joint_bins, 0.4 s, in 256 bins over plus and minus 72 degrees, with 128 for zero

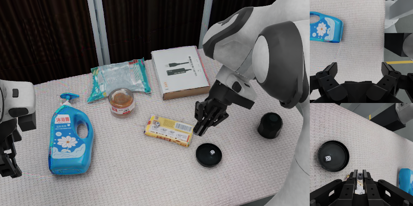R joints -11 18 -1 -128 33 110 94, 420 -226 95, -36 58 -73, 0 78 63, 10. L joints 0 -40 0 -153 -1 111 44, 324 247 296, -3 -1 -100, -100 -1 3, 85. Camera -111 45 949, 61 -15 -78, -24 -97 0

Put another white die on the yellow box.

127 122 132 121 135 143 87 0 128 128 128 128 128 128 128 255
